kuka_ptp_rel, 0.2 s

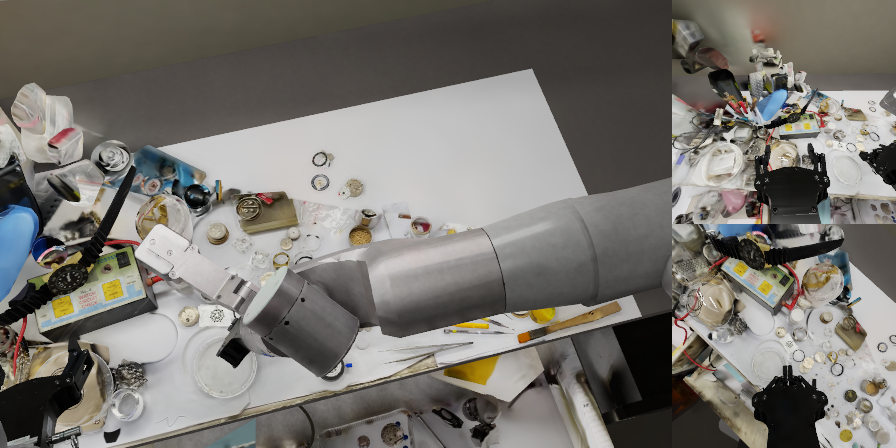R joints 65 5 -87 -81 119 39 -63, 434 114 60, 36 21 -91, 53 -85 1, 1. L joints 10 39 -10 -124 -50 58 12, 460 311 159, 81 -10 -58, -14 -99 -2, 70. Camera 194 105 847, 36 -18 -92, -45 -90 0

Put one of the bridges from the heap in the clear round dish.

R: PTP_REL {A1 -1.13, A2 -1.64, A3 -1.26, A4 1.54, A5 -2.12, A6 -2.01, A7 1.17}
R: GRIP(0.0)
